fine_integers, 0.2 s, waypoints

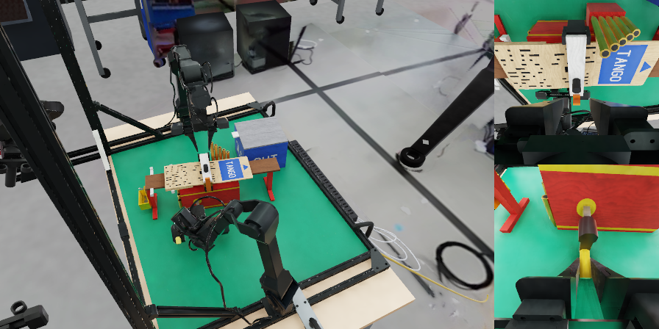R -125 -92 18, 18 72 -67, 98 -22 3, 15. L -47 41 246, -10 -45 -89, 97 -23 1, 34. Camera -272 -810 1052, 29 64 -71, 91 -41 0
-12492,-9183,1768,-19430,-15739,-8835,1465,-4720,4135,24638,21889,17264,-5341,3434

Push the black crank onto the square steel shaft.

-12369,-8715,1683,-19464,-15681,-8815,0,-4719,4144,24634,21888,17288,-5324,3438
